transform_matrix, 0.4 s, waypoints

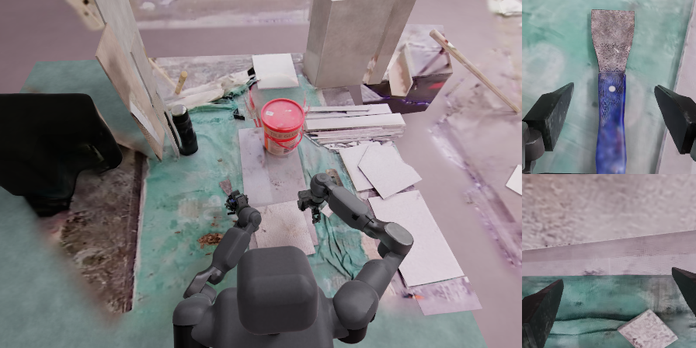R 523 -255 63, 0 0 -100, 99 14 0, 88. L 649 132 56, 71 29 -64, 38 -93 1, 68. Camera -102 40 1422, 55 -4 -84, -6 -100 1
right matrix: -0.143 0.990 -0.002 0.523 0.990 0.143 0.005 -0.255 0.005 -0.001 -1.000 0.063; gripper: 0.088
left matrix: 0.589 0.377 0.715 0.649 0.245 -0.926 0.287 0.132 0.770 0.007 -0.638 0.056; gripper: 0.068

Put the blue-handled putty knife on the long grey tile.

right matrix: -0.144 0.990 -0.002 0.523 0.990 0.144 0.003 -0.256 0.003 -0.002 -1.000 0.064
left matrix: 0.593 0.379 0.711 0.662 0.245 -0.925 0.289 0.139 0.767 0.003 -0.641 0.010; gripper: 0.056
